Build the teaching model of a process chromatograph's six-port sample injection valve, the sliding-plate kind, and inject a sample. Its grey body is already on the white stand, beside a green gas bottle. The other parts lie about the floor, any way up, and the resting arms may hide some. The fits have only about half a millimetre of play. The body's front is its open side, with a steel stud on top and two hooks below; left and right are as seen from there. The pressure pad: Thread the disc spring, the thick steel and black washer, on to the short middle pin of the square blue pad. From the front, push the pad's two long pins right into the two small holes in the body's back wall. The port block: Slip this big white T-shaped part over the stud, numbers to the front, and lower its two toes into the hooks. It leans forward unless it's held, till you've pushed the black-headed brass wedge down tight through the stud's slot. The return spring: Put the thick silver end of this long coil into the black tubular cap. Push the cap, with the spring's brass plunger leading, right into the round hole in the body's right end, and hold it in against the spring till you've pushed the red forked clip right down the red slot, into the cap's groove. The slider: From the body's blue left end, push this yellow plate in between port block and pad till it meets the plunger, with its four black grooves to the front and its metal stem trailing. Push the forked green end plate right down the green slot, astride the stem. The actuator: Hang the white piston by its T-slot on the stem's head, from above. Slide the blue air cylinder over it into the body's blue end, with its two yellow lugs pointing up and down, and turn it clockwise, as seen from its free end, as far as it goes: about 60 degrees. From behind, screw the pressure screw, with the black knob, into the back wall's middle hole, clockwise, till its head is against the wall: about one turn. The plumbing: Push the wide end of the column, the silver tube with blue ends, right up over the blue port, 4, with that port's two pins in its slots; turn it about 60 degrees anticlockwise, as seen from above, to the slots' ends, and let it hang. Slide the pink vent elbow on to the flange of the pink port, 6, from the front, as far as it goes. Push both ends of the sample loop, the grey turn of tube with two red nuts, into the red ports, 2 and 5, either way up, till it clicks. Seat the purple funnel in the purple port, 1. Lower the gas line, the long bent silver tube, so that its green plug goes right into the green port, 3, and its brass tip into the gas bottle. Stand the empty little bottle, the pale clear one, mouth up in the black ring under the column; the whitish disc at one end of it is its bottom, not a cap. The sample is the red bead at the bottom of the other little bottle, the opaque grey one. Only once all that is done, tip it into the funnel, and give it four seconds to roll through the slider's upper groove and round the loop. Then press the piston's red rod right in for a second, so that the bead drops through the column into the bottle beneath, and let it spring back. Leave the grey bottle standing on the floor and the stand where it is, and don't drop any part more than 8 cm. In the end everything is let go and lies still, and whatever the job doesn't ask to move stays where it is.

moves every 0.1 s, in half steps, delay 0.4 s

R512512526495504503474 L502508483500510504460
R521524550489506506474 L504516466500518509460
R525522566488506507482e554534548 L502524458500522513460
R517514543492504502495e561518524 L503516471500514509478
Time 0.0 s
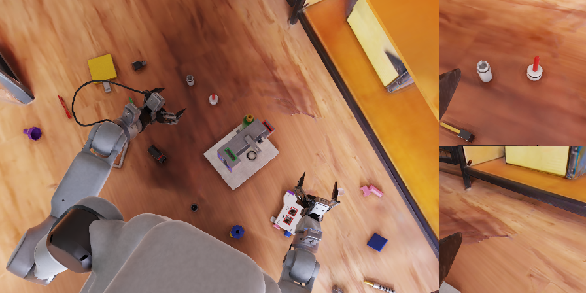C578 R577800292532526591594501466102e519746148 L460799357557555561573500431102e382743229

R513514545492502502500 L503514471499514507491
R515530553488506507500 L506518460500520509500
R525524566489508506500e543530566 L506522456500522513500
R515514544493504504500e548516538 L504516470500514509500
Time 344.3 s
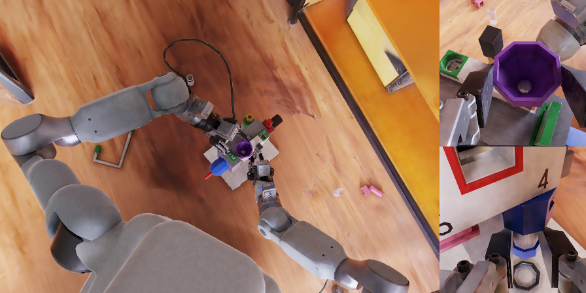C578 R525829318486550586599500516021e591734209 L515775305569562463452500412050e381722298

R499494503
R499494503
R499494503
R499496503
R499496503
R499496503
R499496503
R499496503500488500490
R499496503500480500490
R499496503502476499490
R499496503502476499490
R499496503502476499490
R499496503503478501490
R499496503503472501490
R498498501502466499490
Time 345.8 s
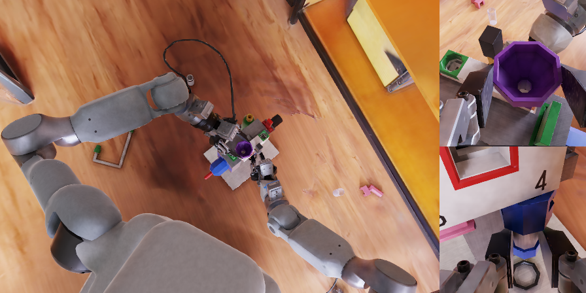C578 R525829318475550583596500529021e594731209 L515775305569562463452500412050e381722298

R498498501500464500490
R498498501500464500490
R498498501501464502490
R498500501501462502490
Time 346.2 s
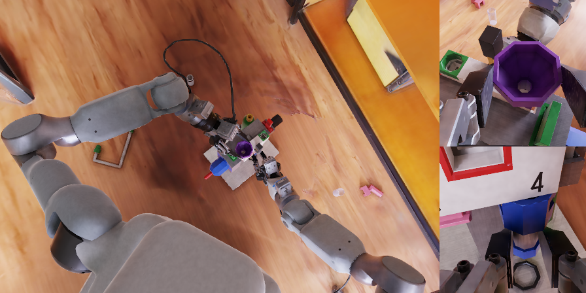C578 R525829318459550577588500547021e596727212 L515775305569562463452500412050e381722298

R501500502502462499490
R501500502502464499490
R498500501500464500490
R498500501500462500490
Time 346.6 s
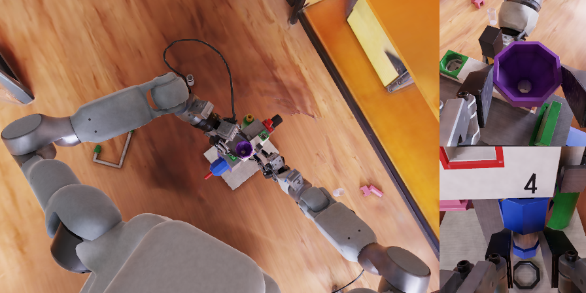C578 R525829317441550563573501568021e597724218 L515775305569562463452500412050e381722298

R500502500500468500490
R500502500500472500490
R500502500498478501490
R500502500498480501490
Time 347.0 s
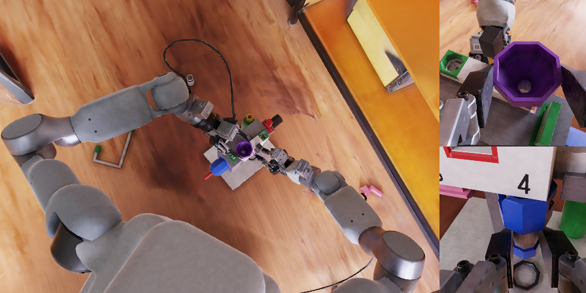C578 R524829317426550545552500585021e595723226 L515775305569562463452500412050e381722298

R500502500500482500490
R500504500500484500490
R501506502498498501490
R501510502498512501490
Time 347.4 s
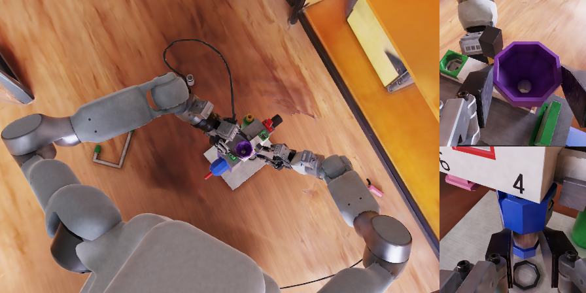C578 R524829317418549530535500594021e589724235 L515775305569562463452500412050e381722298

R501508502498512501490
R499506498e503508485
R500506500e500508491
R500506500
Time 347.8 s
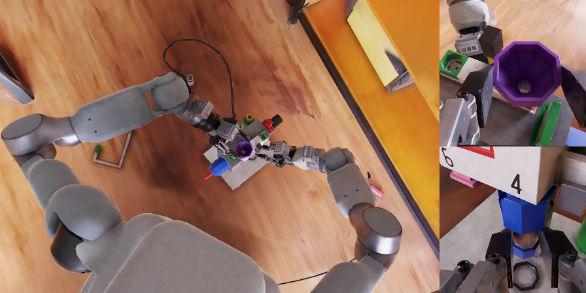C578 R524829317416549525528500596021e586725239 L515775305569562463452500412050e381722298

R502506499
R499506498
R499506498
R502506499
